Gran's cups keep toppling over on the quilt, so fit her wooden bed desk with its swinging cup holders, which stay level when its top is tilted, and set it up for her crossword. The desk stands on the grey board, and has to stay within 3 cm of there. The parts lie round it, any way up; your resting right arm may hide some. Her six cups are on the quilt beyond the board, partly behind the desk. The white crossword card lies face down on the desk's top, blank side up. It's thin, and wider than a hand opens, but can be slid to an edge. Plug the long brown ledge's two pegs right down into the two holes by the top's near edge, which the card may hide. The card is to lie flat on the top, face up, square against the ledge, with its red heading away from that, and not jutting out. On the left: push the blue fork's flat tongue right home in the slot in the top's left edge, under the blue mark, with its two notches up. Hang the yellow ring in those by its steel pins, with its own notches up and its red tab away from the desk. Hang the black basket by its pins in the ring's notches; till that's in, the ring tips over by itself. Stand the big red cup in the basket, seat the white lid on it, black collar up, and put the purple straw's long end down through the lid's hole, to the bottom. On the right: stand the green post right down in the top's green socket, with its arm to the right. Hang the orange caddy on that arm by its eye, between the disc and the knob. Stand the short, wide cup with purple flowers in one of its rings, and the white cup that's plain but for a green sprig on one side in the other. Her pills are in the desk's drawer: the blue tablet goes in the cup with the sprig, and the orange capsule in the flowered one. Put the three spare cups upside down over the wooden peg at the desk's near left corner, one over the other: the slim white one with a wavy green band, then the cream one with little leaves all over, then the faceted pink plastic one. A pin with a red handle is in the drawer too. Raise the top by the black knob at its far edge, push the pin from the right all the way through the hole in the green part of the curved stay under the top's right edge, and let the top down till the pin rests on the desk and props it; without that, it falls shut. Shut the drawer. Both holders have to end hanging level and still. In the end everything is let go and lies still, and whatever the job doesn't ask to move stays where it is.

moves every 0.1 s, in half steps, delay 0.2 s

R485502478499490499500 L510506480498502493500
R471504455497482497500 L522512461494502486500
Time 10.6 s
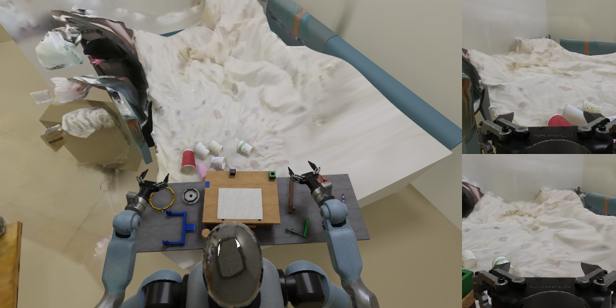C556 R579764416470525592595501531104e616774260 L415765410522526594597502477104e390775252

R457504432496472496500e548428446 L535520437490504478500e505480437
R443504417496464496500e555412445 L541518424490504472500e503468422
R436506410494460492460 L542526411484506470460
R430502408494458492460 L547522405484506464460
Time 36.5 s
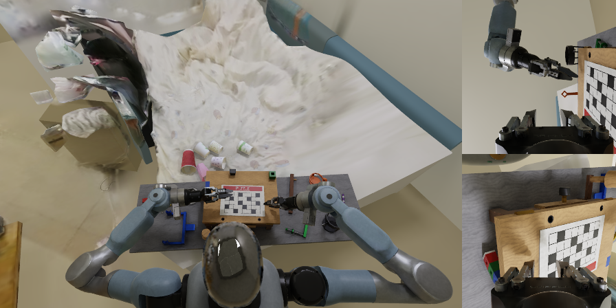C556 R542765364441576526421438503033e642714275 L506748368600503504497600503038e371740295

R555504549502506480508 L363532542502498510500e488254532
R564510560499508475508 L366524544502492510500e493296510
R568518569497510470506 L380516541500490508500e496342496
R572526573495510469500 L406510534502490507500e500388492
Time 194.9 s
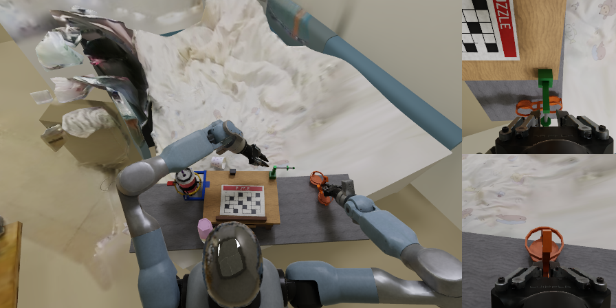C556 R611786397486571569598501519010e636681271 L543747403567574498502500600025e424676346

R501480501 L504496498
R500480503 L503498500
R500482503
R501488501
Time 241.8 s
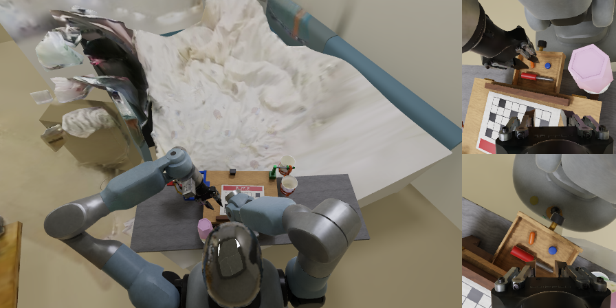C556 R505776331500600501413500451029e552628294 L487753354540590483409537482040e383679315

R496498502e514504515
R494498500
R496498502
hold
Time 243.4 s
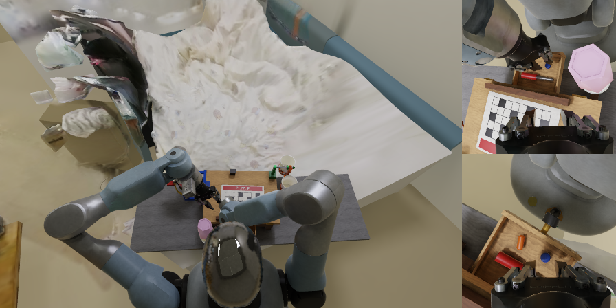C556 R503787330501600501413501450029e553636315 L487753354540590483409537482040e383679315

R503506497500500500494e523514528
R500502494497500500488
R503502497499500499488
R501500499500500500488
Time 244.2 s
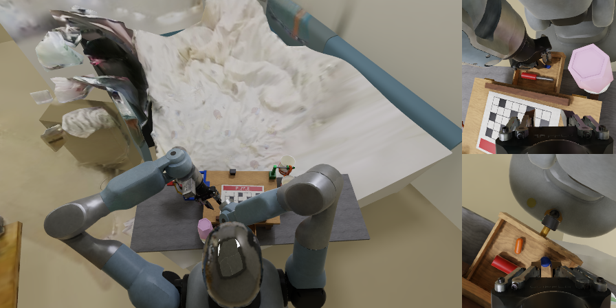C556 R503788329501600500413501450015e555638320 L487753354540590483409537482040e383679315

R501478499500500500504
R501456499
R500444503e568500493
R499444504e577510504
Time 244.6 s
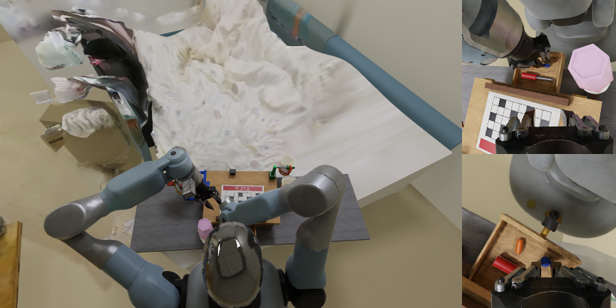C556 R504784329501600500413501450015e559638319 L487753354540590483409537482040e383679315

R493466499
R494490500
hold
hold
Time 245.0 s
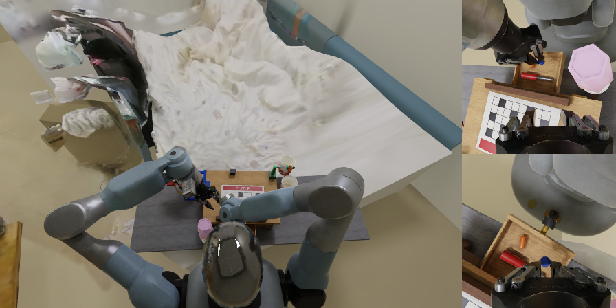C556 R504777329501600500413501450015e568637317 L487753354540590483409537482040e383679315

R506480514500508500500
R513462528501516499500
R521444554504524498500e559506488
R529436566504528498500e570514493
R532436572503532503500
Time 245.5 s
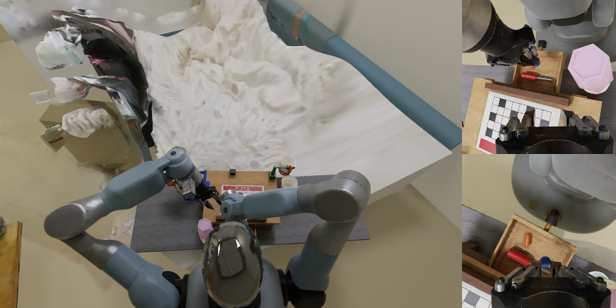C556 R507771334503600501409503459015e572637314 L487753354540590483409537482040e383679315

R541438580504532501500
R549442587504532501500
R550446588504532501500e551520497
R554452589503532500500e553528510
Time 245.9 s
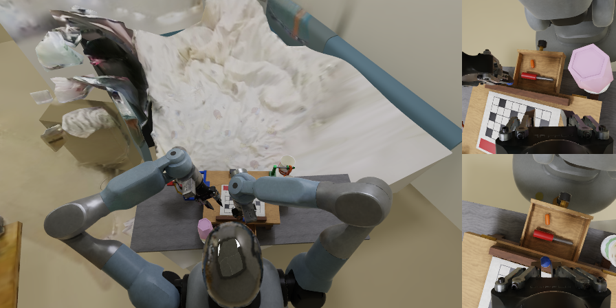C556 R515758349503600502402503480015e584639311 L487753354540590483409537482040e383679315

R553460588503530503500
R556464590503530503500
R560468589501530501500
R563472591501530501500e527524518
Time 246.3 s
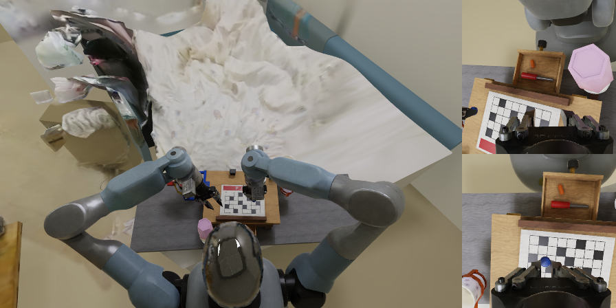C556 R528749368503600504400503504015e592644312 L487753354540590483409537482040e383679315

R566476591503528503500e525526523
R564482590503528503500
R567486590501528501500
R570494590500530503500
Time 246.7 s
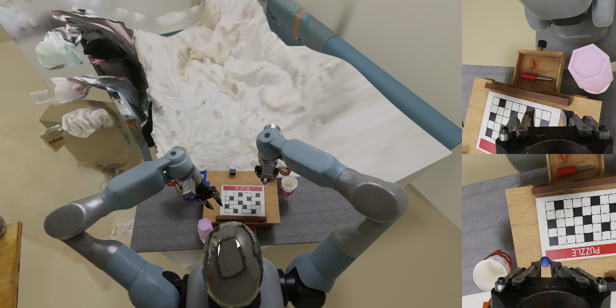C556 R541745386503600505403502523015e595647315 L487753354540590483409537482040e383679315

R572498591500532503500
R574506588500532503500
R576512586499532501500
R572524575496532502500
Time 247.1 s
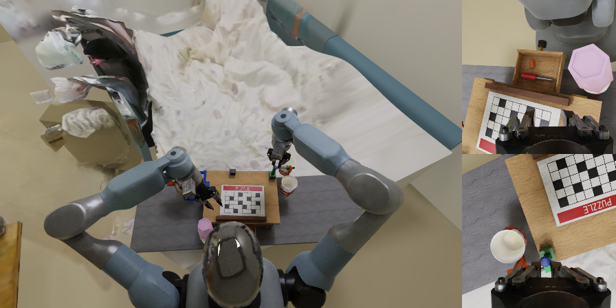C556 R554744401502600504409500541015e595651321 L487753354540590483409537482040e383679315

R569534570496530502500
R555540552495526503500
R543542536495524503500
R522524517497514500500
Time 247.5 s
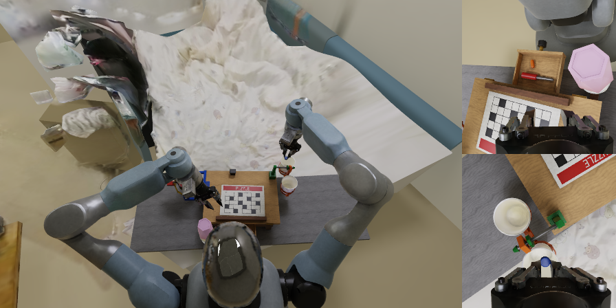C556 R567751414501600501419500558015e595656328 L487753354540590483409537482040e383679315

R510508507
hold
hold
hold
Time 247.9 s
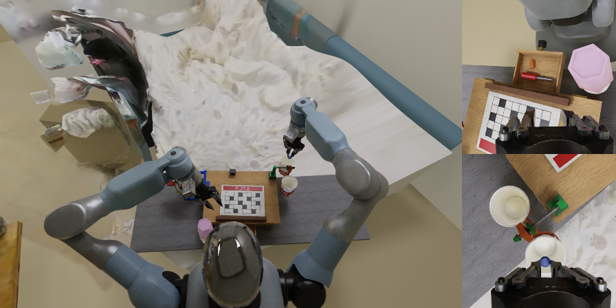C556 R570754416501600499423501563015e594659332 L487753354540590483409537482040e383679315

hold
R494512497
R491524495
R494534492
R497534495
R500544497
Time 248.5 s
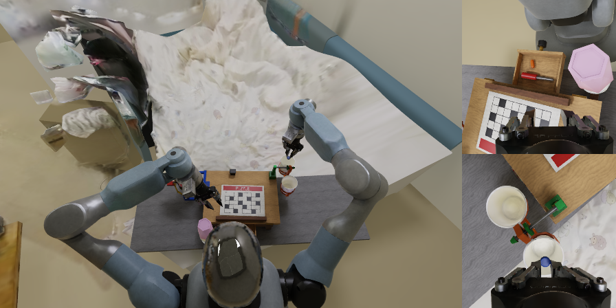C556 R568758416501600500423501563015e594660332 L487753354540590483409537482040e383679315

R503550497
R503540494
R501532496
R501528499
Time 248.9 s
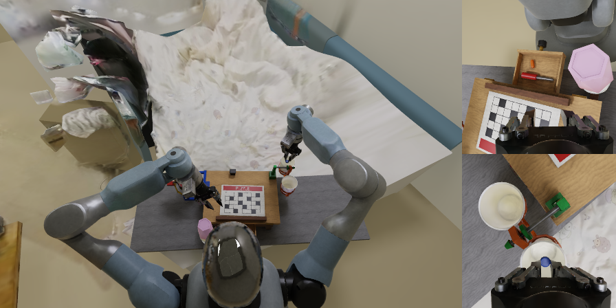C556 R568765415501600499423501563015e595662334 L487753354540590483409537482040e383679315

R501530496
R501526496
R501520496
R503518497
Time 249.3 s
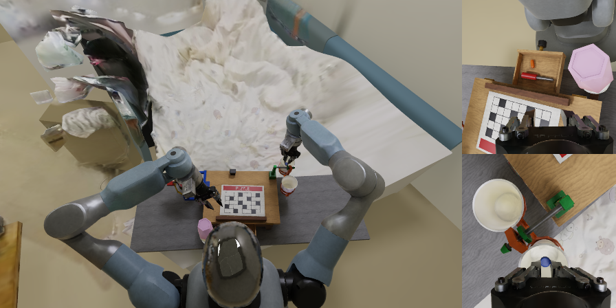C556 R568770416501600500422501563015e595663335 L487753354540590483409537482040e383679315

R501516499
R501518499e514516502
R501518499e517516502
R498512496
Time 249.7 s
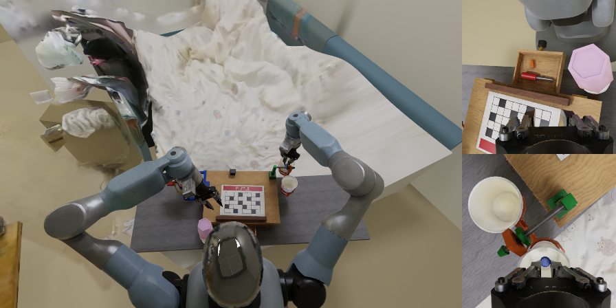C556 R569772416501600500423501563015e595664336 L487753354540590483409537482040e383679315

R497504497
hold
hold
R500500500501500501514
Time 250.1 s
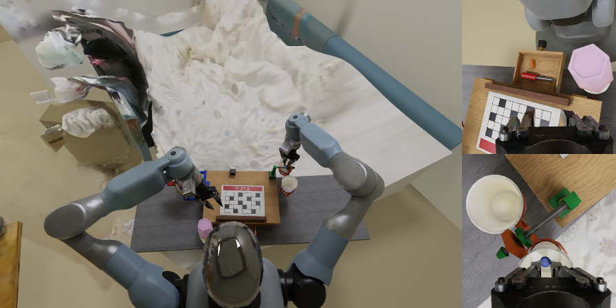C556 R568774415501600499423501563015e597666336 L487753354540590483409537482040e383679315

R500500500501500501508
R501500499500500500505
hold
hold
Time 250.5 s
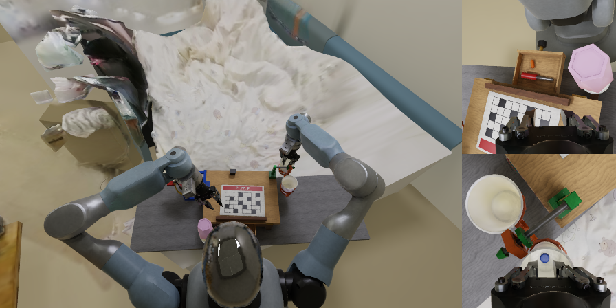C556 R568774415500600500423501563023e597666336 L487753354540590483409537482040e383680315

hold
R500476500 L478502504501494499500
R500454500 L454506507504490496500
R497440506 L441508506505490497500
R496440504 L442508502505490497500
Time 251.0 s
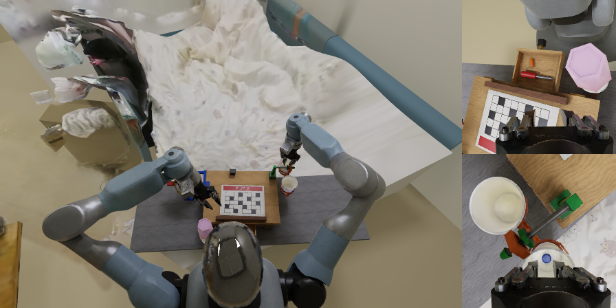C556 R569770415501600499423501564023e597665335 L482753355542590486410539480040e380682312

R490438502499504510500 L466506499503494497500
R482434500497510521500 L487504496
R476420494497510527500 L500502497
R469406486499508528500
